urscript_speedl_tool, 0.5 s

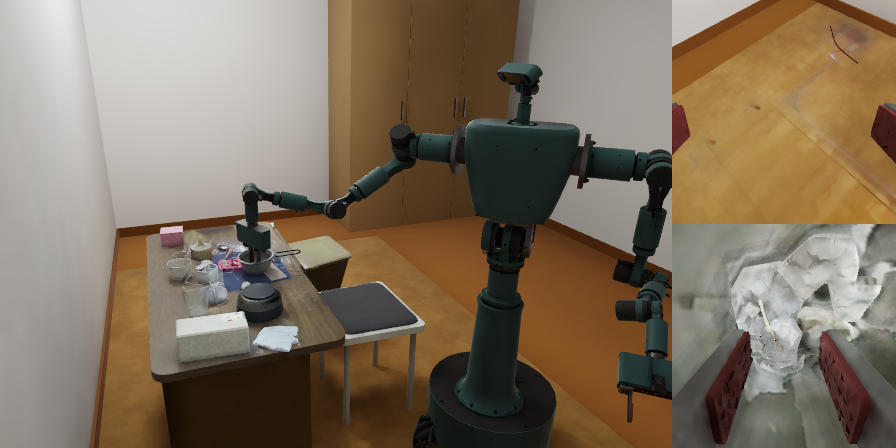R -303 777 1731, 0 100 4, 73 3 -68, 30. L 710 801 909, -33 59 -74, -90 2 43, 86. Base. Head -45 39. Camera 822, 0 34 94, 100 0 0

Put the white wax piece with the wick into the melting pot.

speedl(in_tool([0.010, 0.009, -0.117, -0.02, -0.01, -0.01]), a=5) # right
rq_move(165) # right
speedl(in_tool([0.000, 0.000, 0.000, 0.00, 0.00, 0.00]), a=5) # left
rq_move(0) # left
set_base([0.000, 0.000, 0.000])
set_head([0.00, 0.00])
